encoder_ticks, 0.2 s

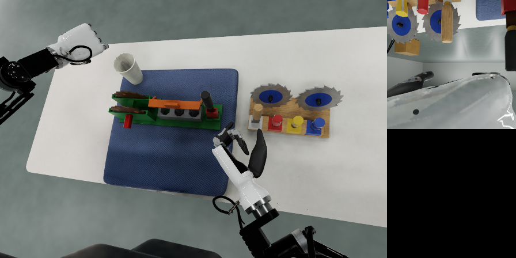R joints 14 -39 31 132 127 31 8, 360 -133 242, 88 -18 -44, 20 98 -1, 55, tips -36 108 225, -28 177 203, -40 120 159, -60 125 150, -80 130 142. L joints -88 45 19 -66 128 -2 -12, 561 333 209, 25 24 -94, 71 -71 0, 48, tips 36 113 225, 30 176 207, 41 123 159, 61 128 151, 82 135 145. Camera 228 -136 745, 22 23 -95, 14 -97 -20
2208,1607,2398,3547,3490,2404,2141,55,-36,108,225,-28,177,203,-40,120,159,-60,125,150,-80,130,142,1043,2562,2265,1292,3499,2023,1912,48,36,113,225,30,176,207,41,123,159,61,128,151,82,135,145

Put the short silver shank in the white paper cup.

2208,1607,2398,3547,3490,2404,2141,59,-36,109,224,-28,177,203,-40,120,159,-60,125,150,-80,130,142,1041,2580,2267,1287,3503,2033,1903,60,36,109,226,29,179,207,41,123,159,61,128,151,82,135,145
